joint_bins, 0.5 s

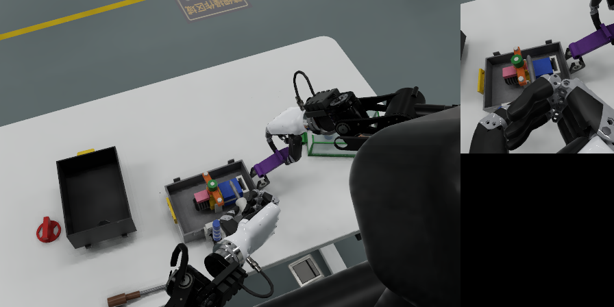R joints 72 -34 1 81 -76 27 -27, 455 -157 108, -21 46 -86, 97 22 -12, 30, tips -68 112 187, -76 167 204, -73 119 151, -92 124 140, -112 129 130. L joints -13 7 -44 -104 -124 9 -26, 357 -20 139, 73 -2 -68, -17 -97 -15, 19, tips 49 117 185, 52 173 195, 53 126 143, 74 131 135, 94 134 126. Camera -26 173 968, 51 -22 -83, -39 -92 0

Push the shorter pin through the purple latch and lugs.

129 128 126 128 129 127 128 0 128 128 128 128 128 128 128 128 128 128 128 128 128 128 128 114 133 141 133 118 123 134 0 128 128 128 128 128 128 128 128 128 128 128 128 128 128 128
